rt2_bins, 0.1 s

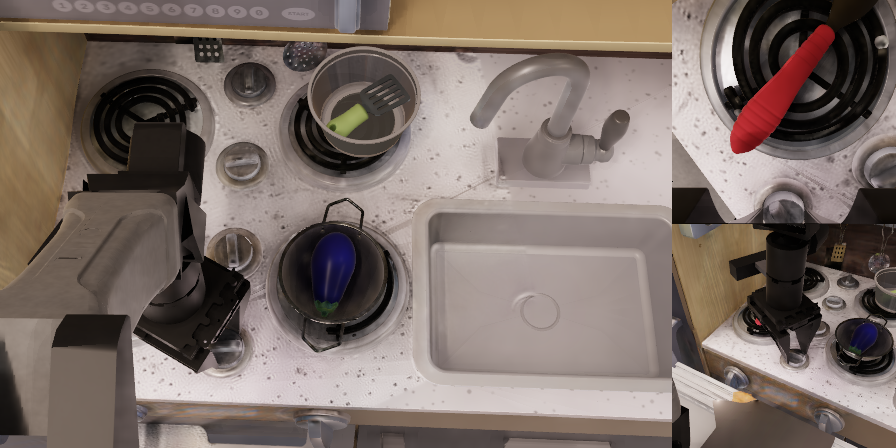R 292 -13 20, 3 7 -100, 90 -45 -1, 33. Camera 70 -128 798, 41 2 -91, 5 -100 0

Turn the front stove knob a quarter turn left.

0 128 128 128 128 129 127 255
